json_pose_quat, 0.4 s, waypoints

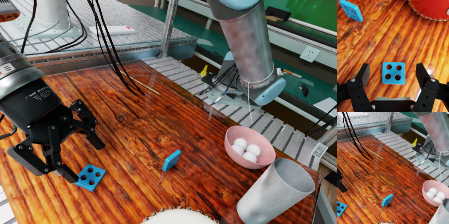R 658 33 51, -32 63 -71, 89 46 0, 75. Camera 753 242 364, -66 -45 -60, -67 71 21
{"arm": {"position": [0.658, 0.033, 0.051], "rotation": [0.326, -0.481, -0.788, -0.201], "gripper": 0.075}}

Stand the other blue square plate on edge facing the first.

{"arm": {"position": [0.658, 0.034, 0.018], "rotation": [0.327, -0.482, -0.788, -0.200], "gripper": 0.064}}
